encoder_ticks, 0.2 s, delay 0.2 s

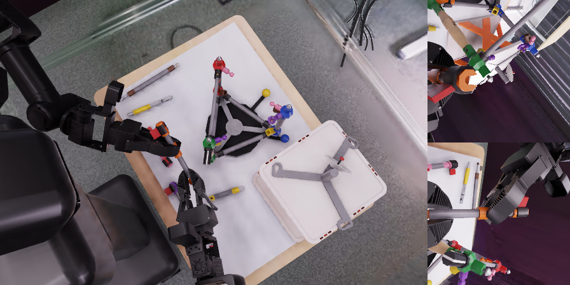R joints -33 -75 78 -129 -23 -13 5, 291 -36 201, 30 92 -24, 92 -22 32, 13. L joints -37 71 -105 -143 72 -40 19, 296 34 241, 70 -71 -12, -38 -51 77, 19. Camera 270 -193 1102, 13 21 -97, 85 -53 0
1675,1195,2931,579,1784,1897,2105,13,1629,2852,850,419,2872,1593,2263,19

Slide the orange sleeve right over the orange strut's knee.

1674,1191,2931,579,1783,1895,2111,28,1629,2854,850,418,2872,1588,2263,0
